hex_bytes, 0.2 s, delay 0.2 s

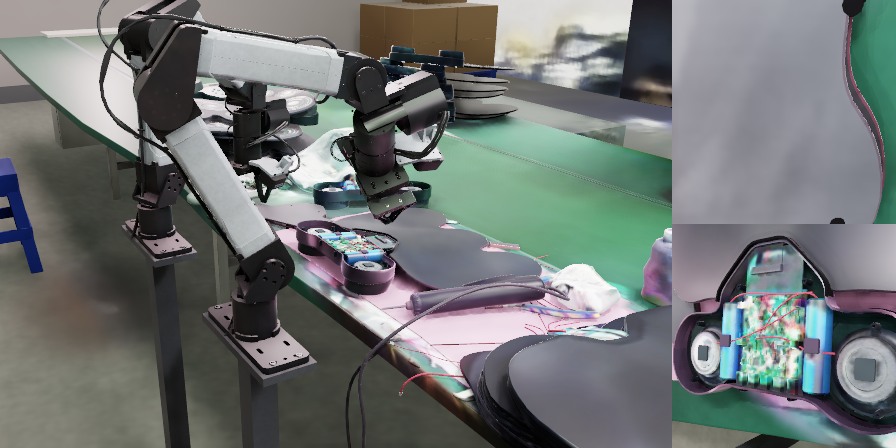R 62 350 1070, 6 75 66, 38 59 -71, 98. L -186 499 1458, -2 100 -3, -58 -4 -81, 98. Camera 526, 0 35 94, 100 0 0

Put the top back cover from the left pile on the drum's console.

8008008008008008000007FB7FF8037F67FF800000
